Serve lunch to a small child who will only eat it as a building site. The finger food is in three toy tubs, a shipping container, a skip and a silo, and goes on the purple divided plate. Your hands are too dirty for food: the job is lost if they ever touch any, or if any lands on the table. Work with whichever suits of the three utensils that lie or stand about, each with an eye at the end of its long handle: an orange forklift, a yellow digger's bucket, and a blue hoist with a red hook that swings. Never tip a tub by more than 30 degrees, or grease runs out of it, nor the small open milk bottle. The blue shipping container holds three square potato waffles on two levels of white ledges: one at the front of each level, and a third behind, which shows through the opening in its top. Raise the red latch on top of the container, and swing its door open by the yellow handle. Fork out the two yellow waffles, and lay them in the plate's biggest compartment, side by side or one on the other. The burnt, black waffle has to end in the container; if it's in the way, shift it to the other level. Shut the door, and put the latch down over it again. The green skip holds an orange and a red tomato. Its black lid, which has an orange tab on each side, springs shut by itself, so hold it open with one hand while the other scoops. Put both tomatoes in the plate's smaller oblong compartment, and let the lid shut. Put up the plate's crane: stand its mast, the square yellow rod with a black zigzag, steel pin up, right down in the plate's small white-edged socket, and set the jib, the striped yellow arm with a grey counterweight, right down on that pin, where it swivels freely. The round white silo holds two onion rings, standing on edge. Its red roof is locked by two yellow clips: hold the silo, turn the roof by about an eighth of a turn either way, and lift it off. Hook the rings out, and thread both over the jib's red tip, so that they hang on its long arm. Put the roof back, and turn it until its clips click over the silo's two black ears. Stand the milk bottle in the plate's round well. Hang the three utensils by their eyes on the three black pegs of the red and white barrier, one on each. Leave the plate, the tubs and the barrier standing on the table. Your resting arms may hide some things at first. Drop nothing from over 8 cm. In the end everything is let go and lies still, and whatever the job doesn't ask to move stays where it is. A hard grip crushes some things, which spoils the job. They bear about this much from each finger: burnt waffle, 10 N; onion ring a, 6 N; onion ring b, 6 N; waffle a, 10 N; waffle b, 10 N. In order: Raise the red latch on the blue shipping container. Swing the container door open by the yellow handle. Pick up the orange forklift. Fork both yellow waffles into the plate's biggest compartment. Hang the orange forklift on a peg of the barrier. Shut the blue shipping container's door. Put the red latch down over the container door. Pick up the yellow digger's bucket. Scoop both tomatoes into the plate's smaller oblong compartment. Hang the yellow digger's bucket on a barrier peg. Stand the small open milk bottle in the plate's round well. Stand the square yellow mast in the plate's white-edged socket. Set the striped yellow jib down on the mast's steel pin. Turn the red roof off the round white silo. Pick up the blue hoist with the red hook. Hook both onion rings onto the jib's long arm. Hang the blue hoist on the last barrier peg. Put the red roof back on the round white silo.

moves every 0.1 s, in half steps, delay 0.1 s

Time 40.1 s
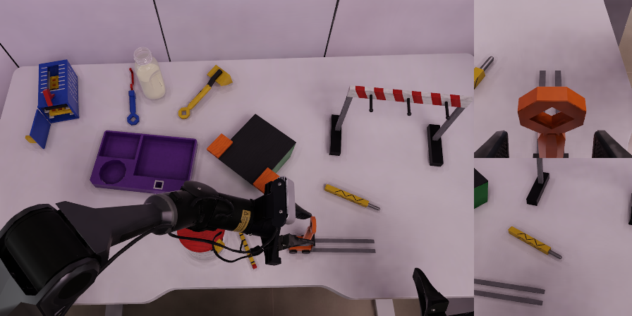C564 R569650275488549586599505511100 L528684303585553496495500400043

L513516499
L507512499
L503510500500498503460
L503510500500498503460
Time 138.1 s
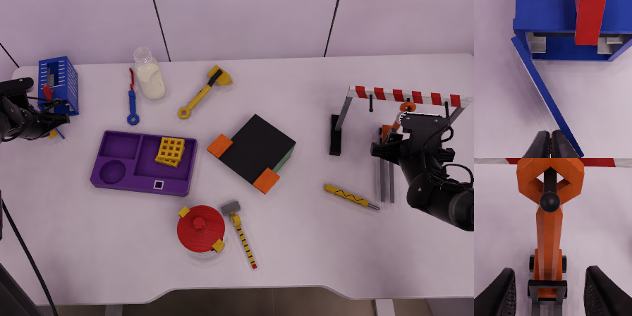C564 R575684349512556582599503484035 L387698371493588547598498518000

R498504494 L529496536
R500504494 L525498534
R500504494 L519498534
R499504496 L515500535
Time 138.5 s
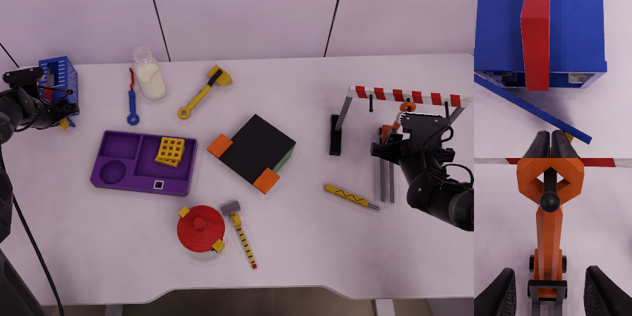C564 R575684349512556582599503484035 L391697378492588548598499518000

R499504496 L509500532
R499504496 L507500529
R500504494 L506500516
R499504496 L505500506
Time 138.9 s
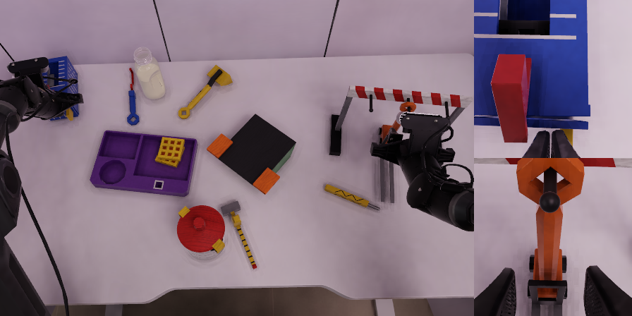C564 R575684349512556582599503484035 L392697383493588547598498519000

R499504496 L504500502
R498504494
R499504496 L506484492
R499504496 L507470483
